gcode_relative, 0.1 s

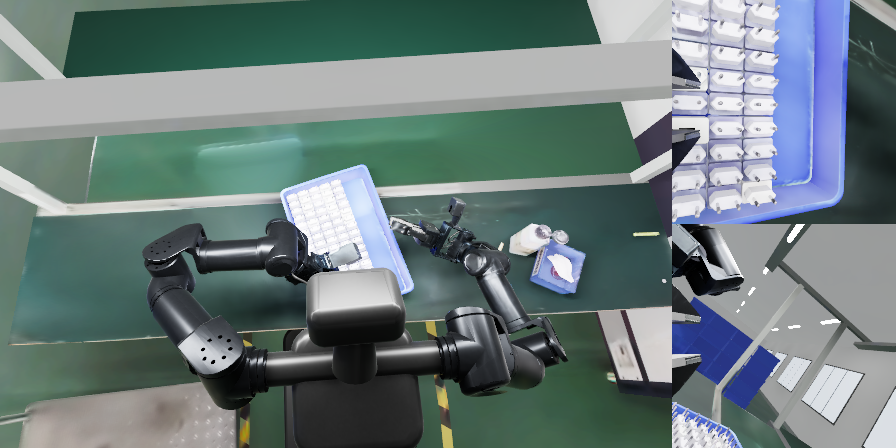R 350 -159 230, 30 92 24, 61 0 -79, 24. L 247 2 137, 13 -45 -88, -96 -27 0, 32. Camera 35 22 1250, 31 -1 -95, -7 -100 -1

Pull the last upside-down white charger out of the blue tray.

T1 G91 G1 X0.0 Y0.0 Z0.0 A0.0 B0.0 C0.0 S22.8
T2 G91 G1 X-2.0 Y-0.9 Z-0.3 A-0.8 B-0.3 C0.2 S32.6
